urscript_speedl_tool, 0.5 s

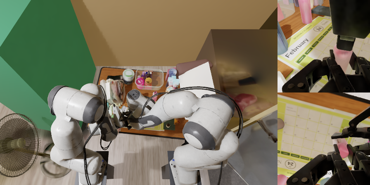R -16 1116 394, 2 100 0, -99 2 -16, 21. L -16 1162 395, 83 41 38, 41 0 -91, 31. Camera 1207, 1 88 47, 100 -1 0

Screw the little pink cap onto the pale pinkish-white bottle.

speedl(in_tool([0.000, 0.001, 0.000, 0.01, 0.00, -0.01]), a=5) # right
rq_move(253) # right
speedl(in_tool([0.000, 0.000, 0.000, 0.00, 0.00, 0.00]), a=5) # left
rq_move(254) # left
